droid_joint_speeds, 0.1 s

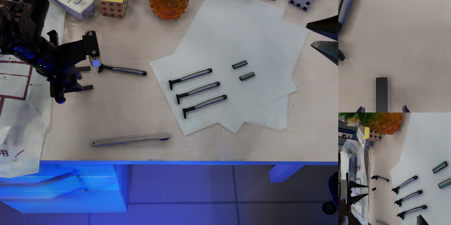R joints -22 101 83 -48 -61 9, 411 -305 193, 48 74 -47, -3 -52 -85, 54. L joints -10 116 85 -48 23 66, 400 161 36, 8 -42 -91, -98 -20 1, 27. Camera -1 -1 697, 44 -5 -89, -1 -100 5

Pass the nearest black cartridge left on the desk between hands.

[0.00, 0.00, 0.00, 0.00, 0.00, 0.00, 0.37, -0.04, 0.08, -0.10, 0.20, -0.01, -0.03, 0.68]
